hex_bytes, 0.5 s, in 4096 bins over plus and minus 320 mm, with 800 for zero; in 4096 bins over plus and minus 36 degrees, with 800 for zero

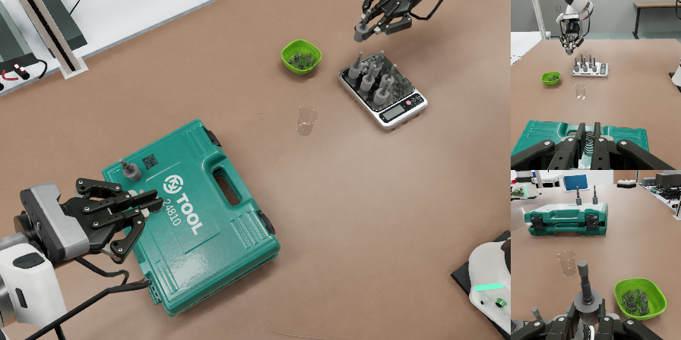R 264 673 691, -74 45 -50, -56 -1 83, 26. L -145 526 201, 72 45 52, 59 0 -81, 14. Camera 810, 1 90 43, 100 -1 0

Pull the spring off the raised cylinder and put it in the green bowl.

7737396788177D6842FFF800800800800800800FFF
